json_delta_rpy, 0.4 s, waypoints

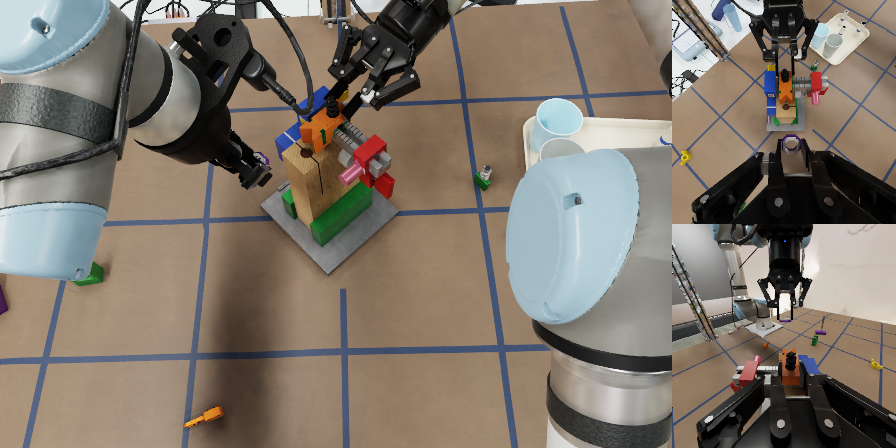R 591 -13 267, -62 68 -38, 74 67 -1, 28. L 486 94 300, 23 -25 -94, -75 -67 0, 31. Camera 170 -22 809, 41 3 -91, -2 -100 -4

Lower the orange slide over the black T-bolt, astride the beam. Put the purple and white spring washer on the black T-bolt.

{"right": {"position": {"x": 0.0, "y": 0.0, "z": -1.9}, "rotation": {"roll": 0.0, "pitch": 0.2, "yaw": 0.1}, "grip": 0.00}, "left": {"position": {"x": -0.1, "y": 0.1, "z": 0.0}, "rotation": {"roll": -0.1, "pitch": 0.0, "yaw": 0.0}, "grip": 0.00}}
